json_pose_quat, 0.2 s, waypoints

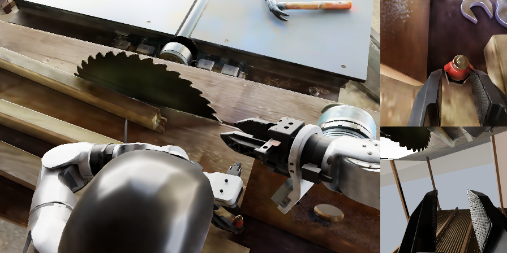R 222 -35 271, 30 88 -37, -89 40 22, 28. L 203 -67 27, -9 -77 -64, -99 12 -1, 25. Camera -73 -72 672, 57 19 -80, 32 -95 0
{"right": {"position": [0.222, -0.035, 0.271], "rotation": [0.414, -0.399, 0.726, 0.376], "gripper": 0.028}, "left": {"position": [0.203, -0.067, 0.027], "rotation": [0.318, 0.598, -0.678, 0.286], "gripper": 0.025}}

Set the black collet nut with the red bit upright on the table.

{"right": {"position": [0.222, -0.035, 0.272]}, "left": {"position": [0.201, -0.067, 0.020], "rotation": [0.316, 0.595, -0.681, 0.286], "gripper": 0.000}}
